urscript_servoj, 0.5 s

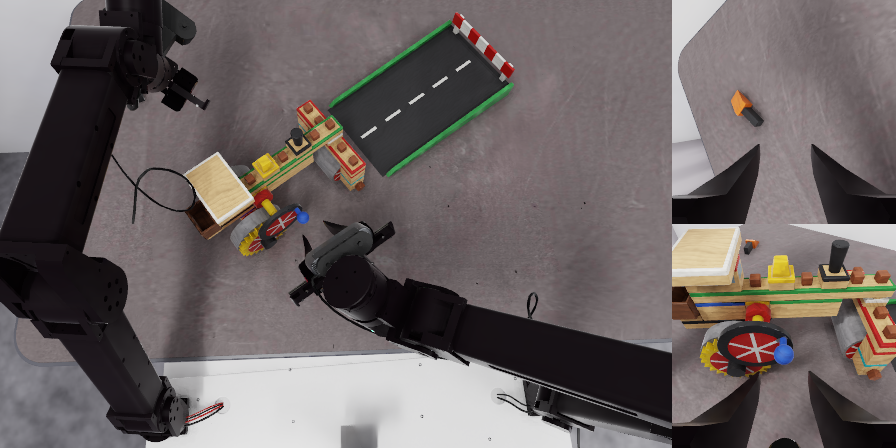R joints 65 89 51 3 27 17, 254 50 142, 71 47 -52, 55 -84 0, 36. L joints -6 118 114 -54 -14 32, 520 293 171, 52 18 -84, -43 -79 -44, 39. Camera 76 32 765, 30 -1 -95, -5 -100 0
servoj([1.1362, 1.5528, 0.8984, 0.0463, 0.4699, 0.3000]) # right
rq_move(153) # right
servoj([-0.1079, 2.0673, 1.9977, -0.9463, -0.2466, 0.5536]) # left
rq_move(148) # left

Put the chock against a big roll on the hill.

rq_move(156) # right
servoj([0.0018, 2.1248, 1.8244, -0.5678, -0.2292, 0.0989]) # left
